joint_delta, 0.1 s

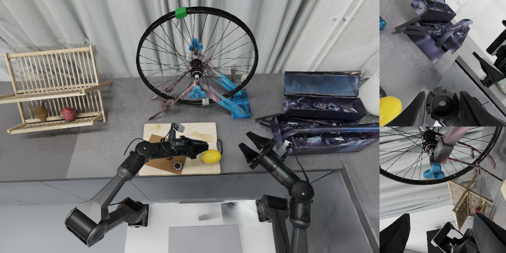R joints -13 26 -35 80 51 32, 178 -153 279, 79 61 -1, -15 18 -97, 64. L joints -33 65 -52 -74 44 42, 188 -3 232, 21 -93 -30, -68 -36 63, 31. Camera -125 47 904, 51 0 -86, -3 -100 -2

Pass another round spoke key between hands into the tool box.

R694598513584454560501 L500502478470476507469
